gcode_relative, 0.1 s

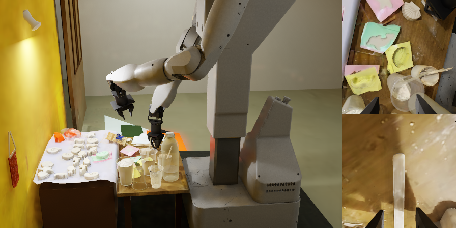R 315 -288 17, 0 0 -100, 52 85 0, 29. L 466 -74 289, -21 -37 -90, -92 -23 31, 34. Base. Camera 446 1698 940, -10 -93 -34, -99 11 0

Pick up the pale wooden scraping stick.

T1 G91 G1 X0.5 Y0.2 Z-0.6 A0.0 B0.0 C0.0 S29.9
T2 G91 G1 X0.0 Y0.0 Z0.0 A0.0 B0.0 C0.0 S34.2
